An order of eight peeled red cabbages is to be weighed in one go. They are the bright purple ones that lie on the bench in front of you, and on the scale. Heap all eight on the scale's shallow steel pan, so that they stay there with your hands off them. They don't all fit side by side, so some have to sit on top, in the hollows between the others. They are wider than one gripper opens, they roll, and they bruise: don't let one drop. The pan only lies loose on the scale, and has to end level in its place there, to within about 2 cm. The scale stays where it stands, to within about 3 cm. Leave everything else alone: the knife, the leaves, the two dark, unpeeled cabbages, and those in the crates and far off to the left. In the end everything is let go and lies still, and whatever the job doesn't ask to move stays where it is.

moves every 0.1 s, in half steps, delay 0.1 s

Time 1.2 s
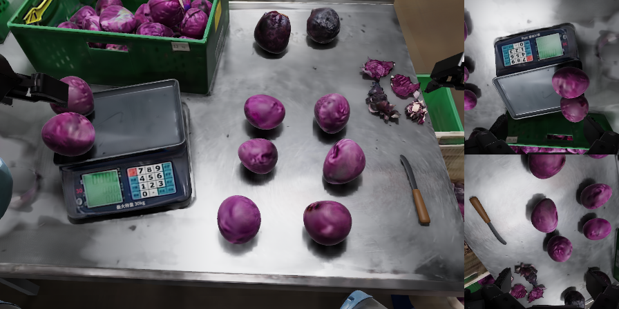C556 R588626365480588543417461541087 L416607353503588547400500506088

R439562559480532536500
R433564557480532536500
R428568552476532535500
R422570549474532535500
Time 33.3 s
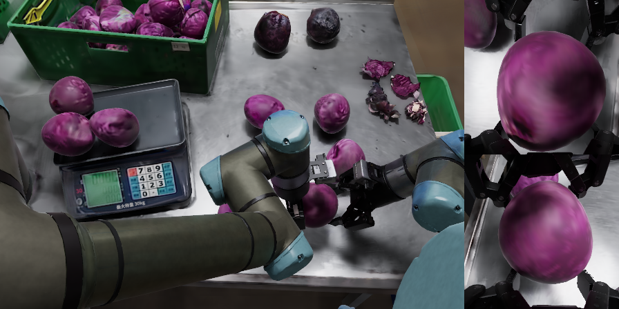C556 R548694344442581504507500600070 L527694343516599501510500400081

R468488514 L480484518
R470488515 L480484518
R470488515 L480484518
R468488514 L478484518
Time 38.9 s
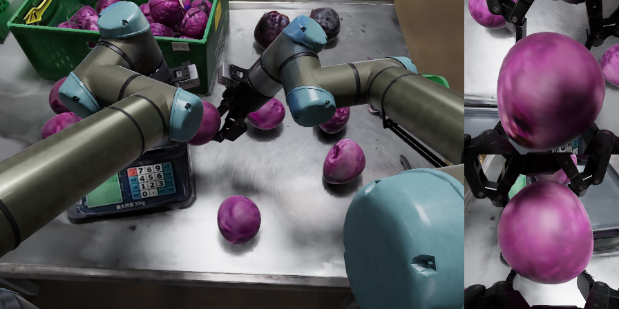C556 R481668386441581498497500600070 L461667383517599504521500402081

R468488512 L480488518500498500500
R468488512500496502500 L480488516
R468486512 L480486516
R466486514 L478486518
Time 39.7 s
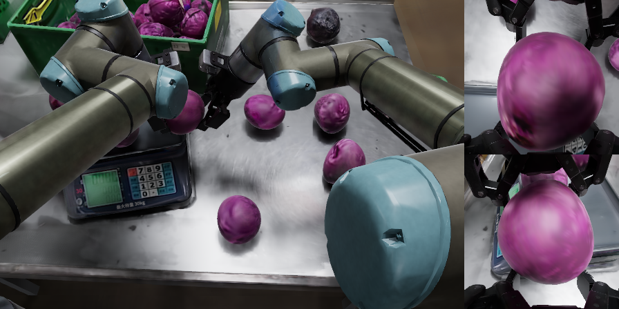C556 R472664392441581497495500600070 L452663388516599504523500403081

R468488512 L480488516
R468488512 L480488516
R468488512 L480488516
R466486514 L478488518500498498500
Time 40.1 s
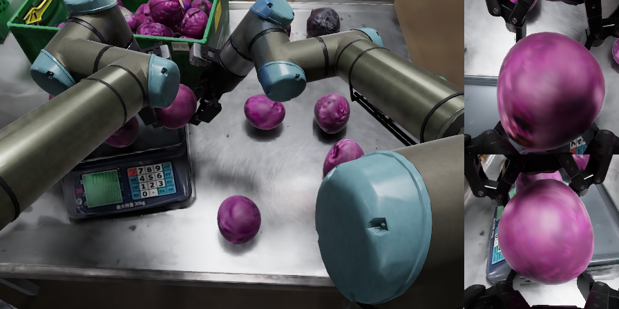C556 R467663394442581496494500600070 L447662391516599504523500403081

R466486514 L478488518
R466486512 L478488518
R468486512500496502500 L478488518
R468486512 L478486518
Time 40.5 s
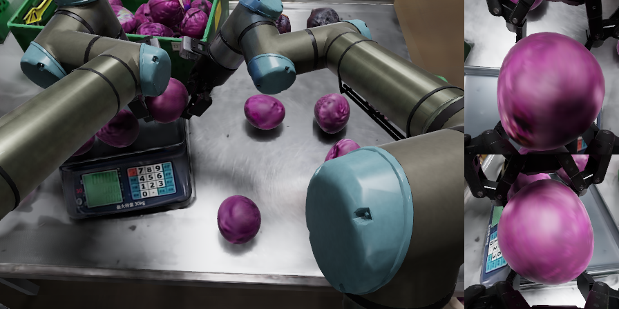C556 R463661397442581496493500600070 L443660394516599504525500403081

R468486512 L480488516
R468486512 L480488516500498500500
R468488512 L480488516
R466486514 L478488518
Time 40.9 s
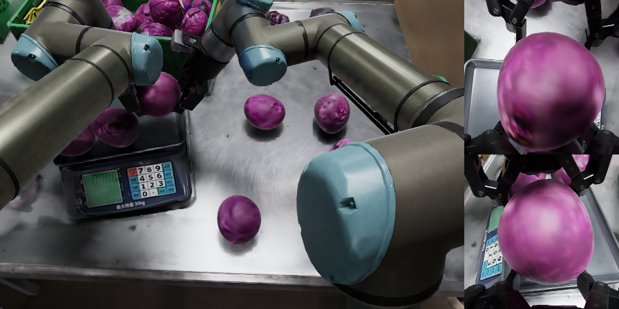C556 R458659400442581495492500600070 L438658397516599504526500403081

R466486512 L478488518
R466486512 L478488518
R466486512 L478488518
R466486512500496500500 L478490518
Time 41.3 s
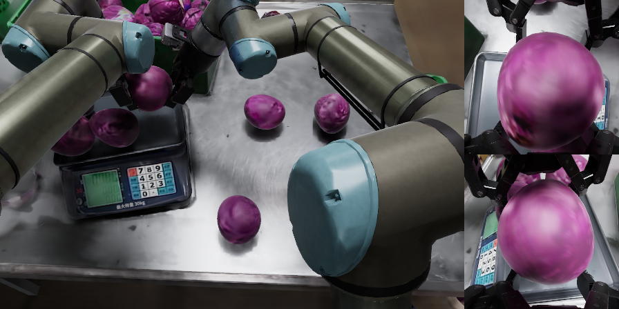C556 R453657403442581495492500600070 L433656399516599504526500403081

R468488512 L480490518500498498500
R466490512 L478492518
R466492512 L478492518
R464494512 L476494519
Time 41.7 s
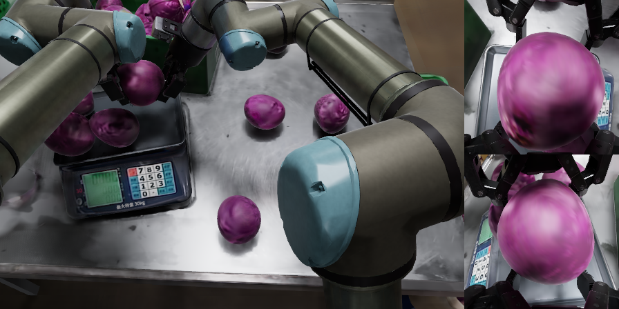C556 R448656406442581495491500600070 L428655402516599504527500404081

R466494512 L478494520
R466494512 L478496518
R466498512 L478498518
R464502512 L478504518
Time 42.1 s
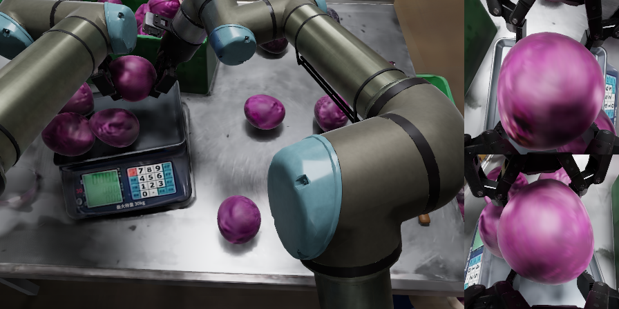C556 R443655409442581494491500600070 L424654405516599504527500404081

R466504512 L478506520
R466506512 L478506518
R466504512 L478506518
R464506512 L478506518
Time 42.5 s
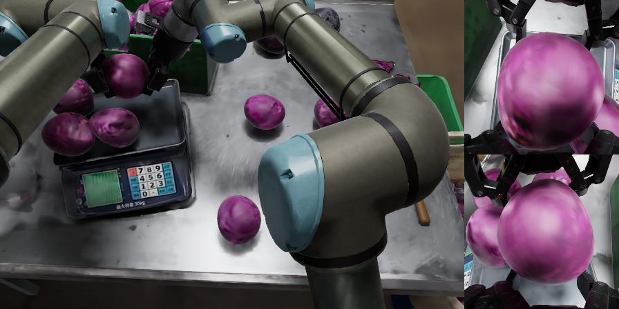C556 R438657412442581494491500600070 L419656408516599504527500404081

R469504511 L480506518
R469506511 L480508518
R469508511 L480512516
R466510512 L480514518
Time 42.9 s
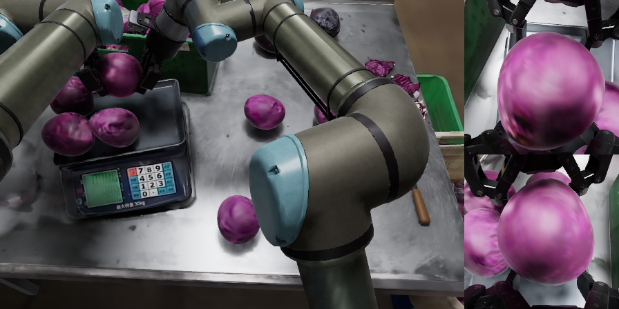C556 R434659415442581494491500600070 L414658411516599504527500404081

R467510510 L480512518
R467510510 L480512518
R469510511 L480512516
R471514509 L484516516
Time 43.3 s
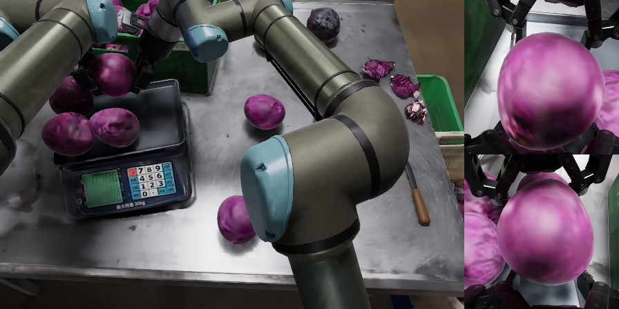C556 R428662418442581494491500600070 L409661414516599504527500404081

R475518507 L488520515
R482524502 L495526509
R486526498 L499530506
R491530495 L502532502
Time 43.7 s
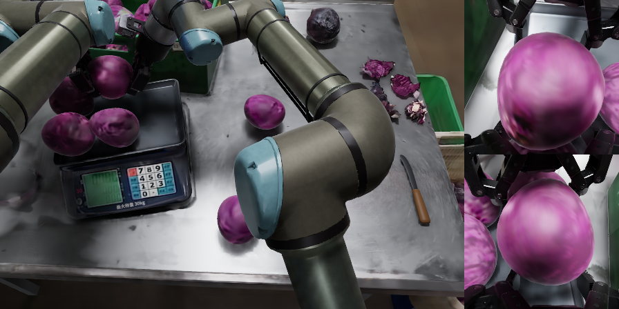C556 R427666420442581495491500600070 L407665415516599504527500404081

R491530495 L502534502
R488530497 L502532504
R490520497 L502522504
R491516495 L504518502
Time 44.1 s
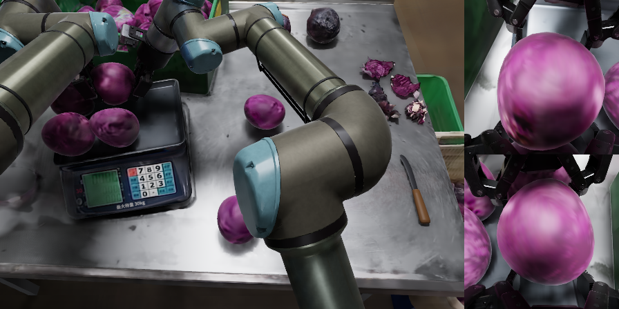C556 R426671420442581495491500600070 L407670416516599504527500404081

R493516493 L504518500
R493518493 L504520500
R493516495 L504518502
R493510495 L504514502
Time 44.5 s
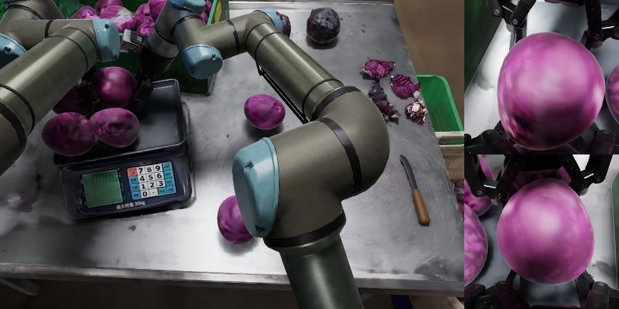C556 R426675420442581495491500600070 L407674416516599504527500404081

R493510495 L504512502
R498506498 L498508500
R504504500 L494506499
R506500501 L490500499
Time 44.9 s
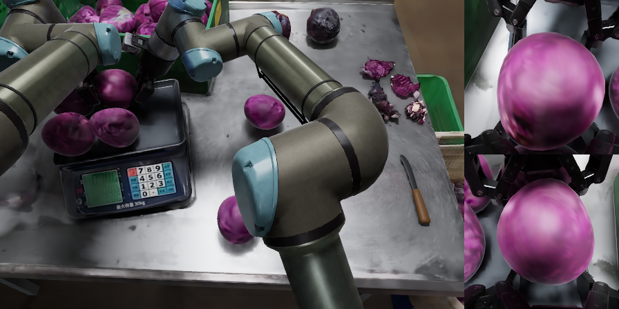C556 R426676420442581494491500600070 L406675416516599504526500404081

R510498503 L490500499
R512484503 L490488499
R514472504 L490478499
R516464502 L488468499
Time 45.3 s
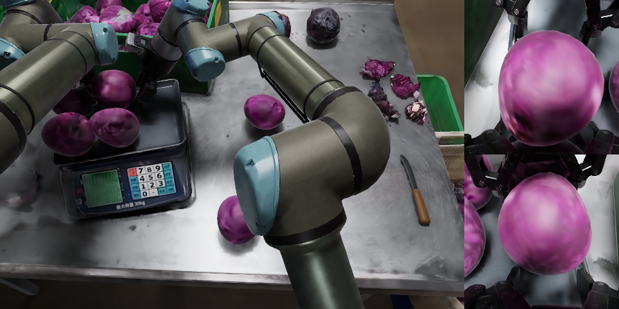C556 R428675420442581494490501600069 L405674415517599504526499404081

R514462504 L488466499
R512468503 L492472499
R506468503 L496472500
R502464500 L498470500
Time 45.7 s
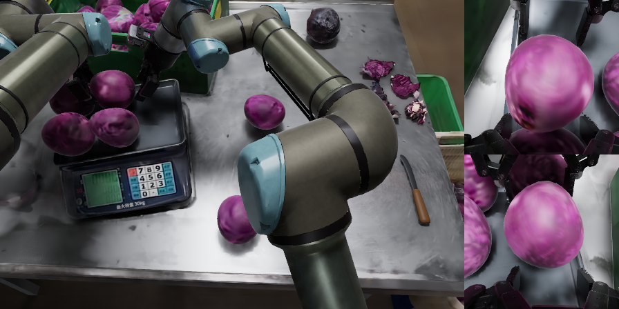C556 R430671421442581494490501600069 L403669415517599504526499404081

R500458500 L498464500
R500458500 L500464500
R498458502 L500462500
R498458500 L500462500
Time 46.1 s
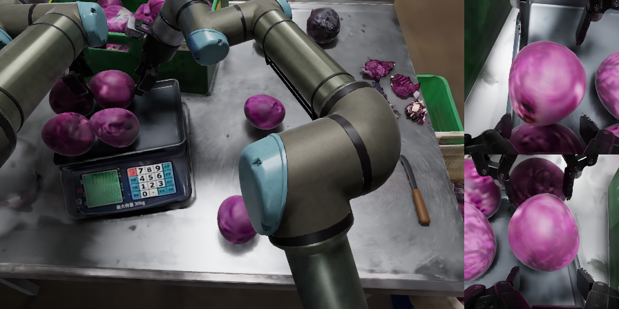C556 R430665421442581494490501600069 L403663415517599504526499404081

R500458500 L500462500
R500460500 L500466500
R500460500 L500466502
R500460500 L500466500
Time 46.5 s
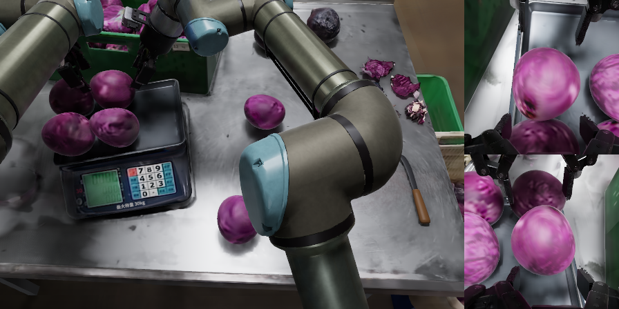C556 R430659421442581494490501600069 L403657415517599504526499404081

R500460500 L500464500
R498456500 L500464500
R500458500 L500462502
R500470500 L500474500
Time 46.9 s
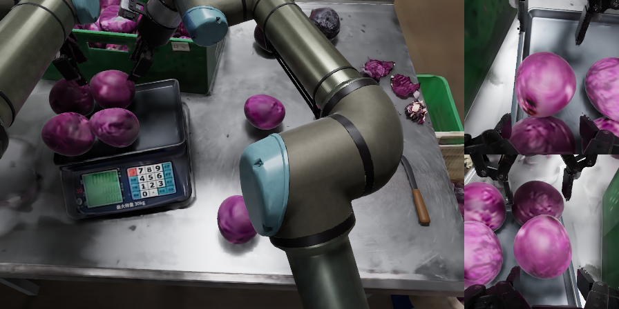C556 R430652421442581494490501600069 L403651415517599504526500404081

R500482500 L500486500
R500490500
R500494500
R500492500
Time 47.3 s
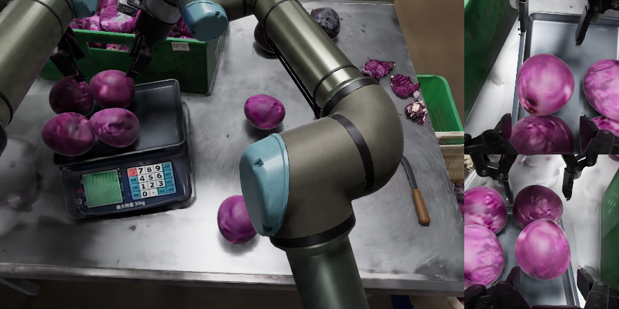C556 R430651421442581494490501600069 L403650415517599504526500404081

R500492500
R500494500
hold
hold
hold
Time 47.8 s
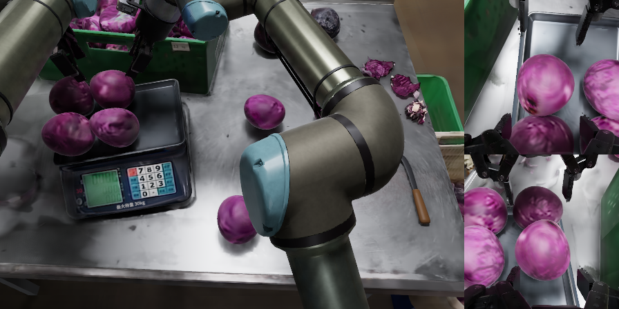C556 R430651421442581494490500600069 L403650415517599504526500404081

hold
R527498509
R603496530502502498500
R705494552501506494500
R792496551501510492500
R706498530501508494500
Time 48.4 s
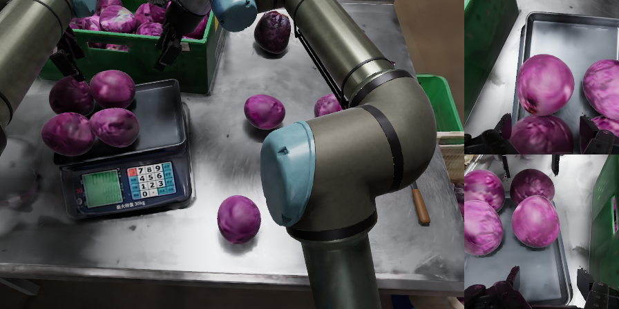C556 R461649428444583496494500600069 L403650415517599504526500404081

R723502505500508496500
R745504486498508496500
R717506485498508498500
R677504466500506498500
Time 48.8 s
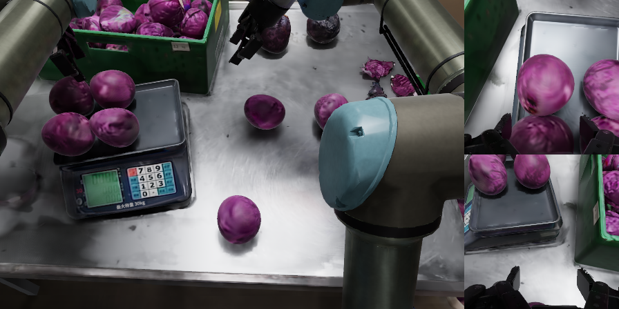C556 R504649428446584499499500600069 L403650415517599504526500404081

R654510457500506498500
R654508455
R567506477
R515504494
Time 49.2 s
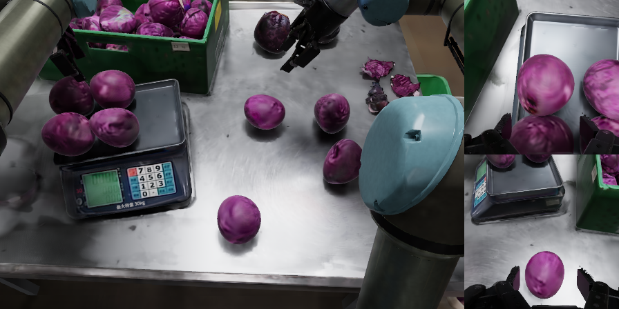C556 R526650421446584501501499600069 L403650415517599504526500404081

R500504498
R500504498
R500504498
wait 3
R565542511498502500500
R709628522498508496500
R695620520500508496500
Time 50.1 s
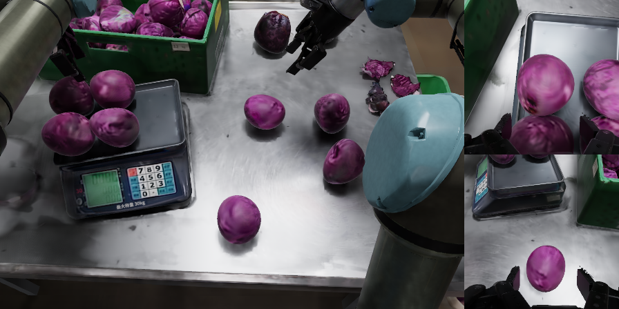C556 R538658423447585501503500600069 L403650415517599504526500404081

R748652498500508496500
R700624481500506498500
R669604481498506498500
R543530493
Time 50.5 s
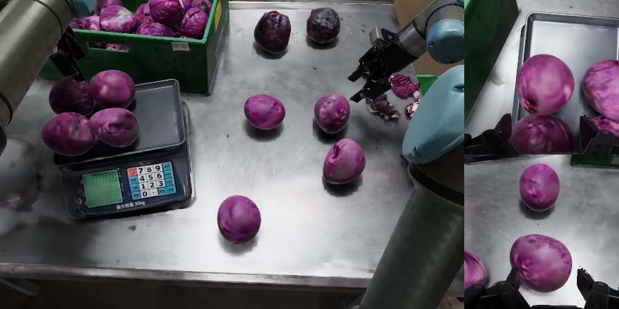C556 R577681421449586504508500600069 L403650415517599504526500404081

hold
hold
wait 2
L523500507
L588500526500506500500
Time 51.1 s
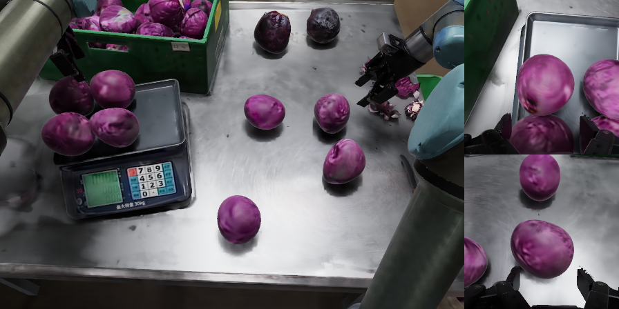C556 R577682421449586504508500600069 L404650415517599504526500404081

L680498549500512500500
L764502554500518500500
L816504538500520500500
L714504516500514500500
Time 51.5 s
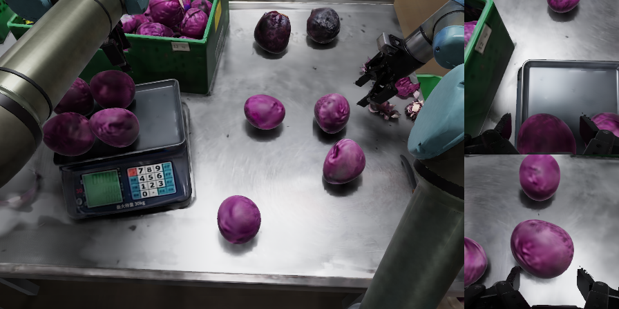C556 R577682421449586504508500600069 L445649423517598503517500401081

L716504498500514500500
L724504481500514500500
L770506466500516500500
L673506469500510500500
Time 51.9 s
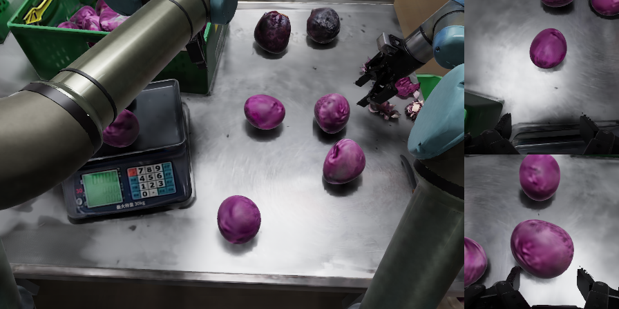C556 R577682421449586504508500600069 L487649421518598502508500400081

L578506485
L521504496
L502504500
hold
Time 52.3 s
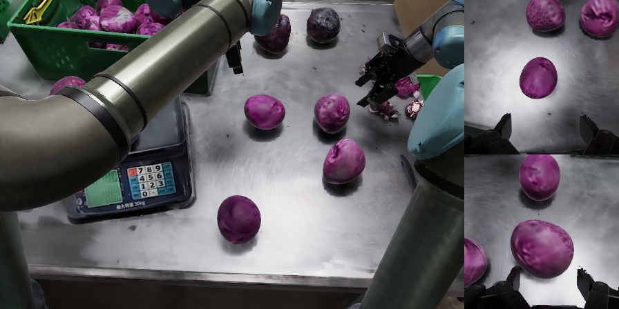C556 R577682421449586504508500600069 L497649419518598501506500400081

L500504500
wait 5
L529516507500502500500
L604556520500508500500
L696608528500514500500
L754648517500516500500
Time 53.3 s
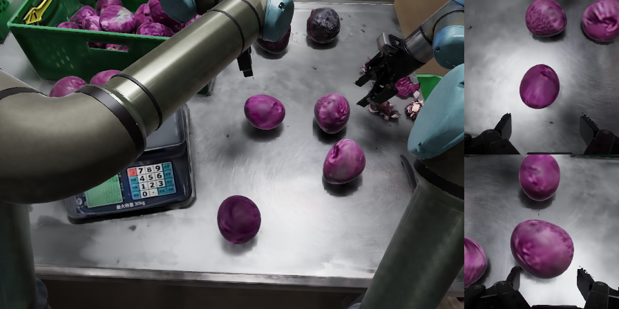C556 R577682421449586504508500600069 L519662422518598500500500400081

L746652498500516500500
L677614488500512500500
L584556491
L520514498
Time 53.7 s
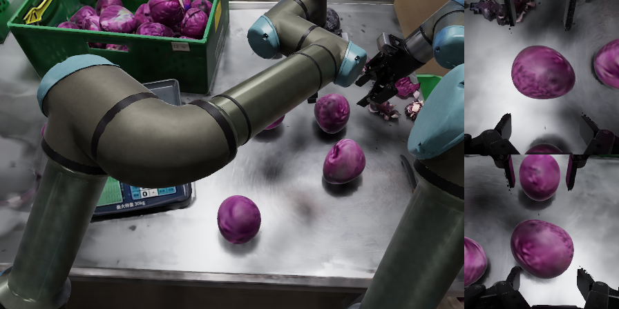C556 R577682421449586504508500600069 L548681421518598499494500400081

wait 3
R500512500 L498510500500498500500
R500524500502502502500 L498520500
R500534498 L498530500500496500500
R502534498500502504500 L498532500
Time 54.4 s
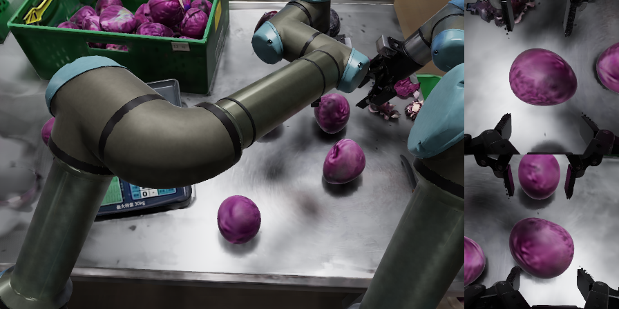C556 R577685421448585505508500600069 L548683421518598499495500400081

R502534498 L498534500500496500500
R502534498500502504500 L498534500
R500534498 L500534500500496502500
R502534498500502504500 L498534498
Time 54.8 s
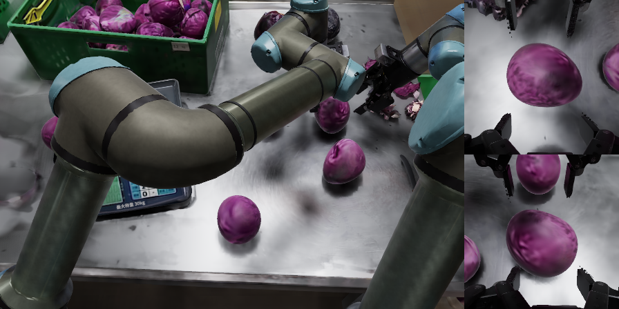C556 R577691421447584505509500600069 L547689421518598500497500400081

R500534498 L500534498
R502532498 L500534498
R500534498 L502534500
R500534500 L500536498
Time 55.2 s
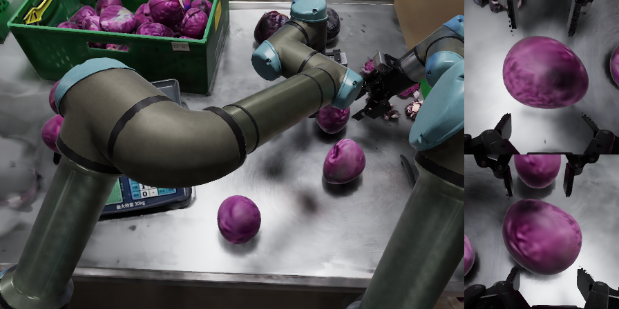C556 R577696421446584505510500600069 L547695421517599500498500400081

R500536500 L500536498
R500534500 L500536498
R500534498 L500536500
R500532498 L500534500500498500500
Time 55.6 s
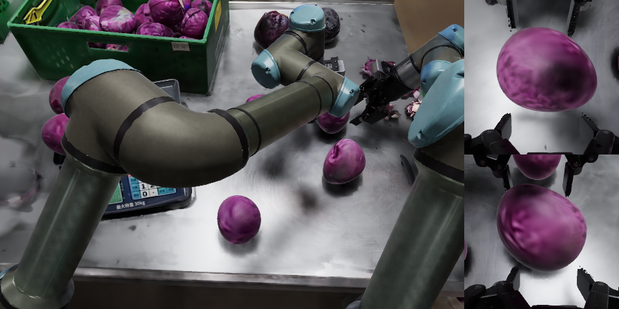C556 R577703421446584505510500600069 L547701421517599500498500400081

R500526498 L500526498
R500520498 L500520498
R490512497 L510514499
R482510498 L520512500
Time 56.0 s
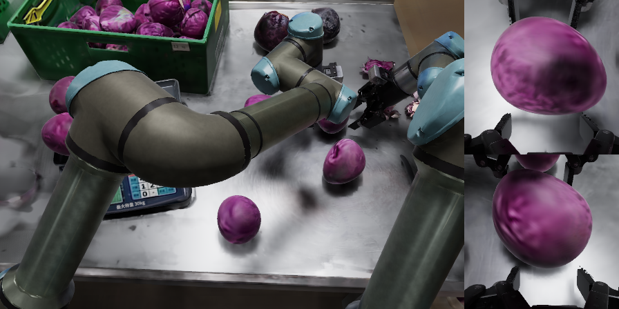C556 R577706421446584505510500600069 L547704421517599500498500400081

R480506498 L520506500
R484504500 L518504498
R484502498 L516502498
R486500498 L516500498
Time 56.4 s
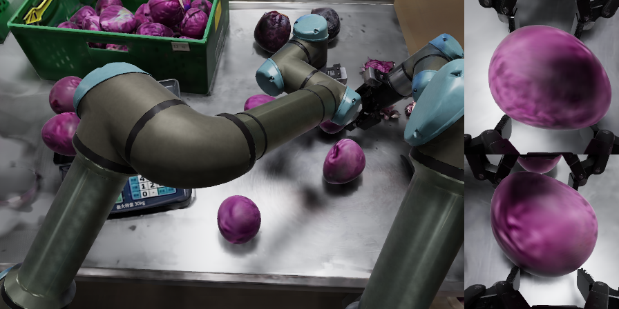C556 R574707421446584505510500600069 L551705421517599500498500400081

R488502497 L512498497
R492498499 L510498497
R492494499 L509496495
R492482499 L507486495
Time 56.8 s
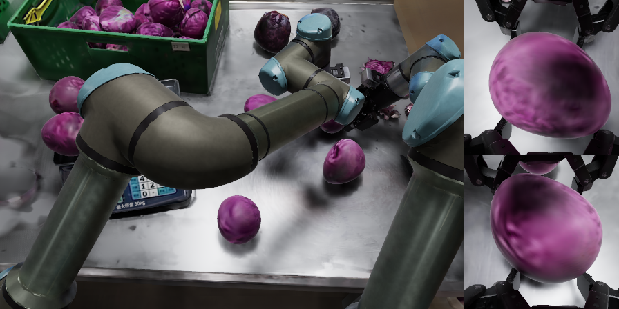C556 R573708421446584505510501600070 L552705421517599500499500400081

R492470499 L505474494
R492460501 L504464496
R492460503 L504462498
R490466503 L502468498
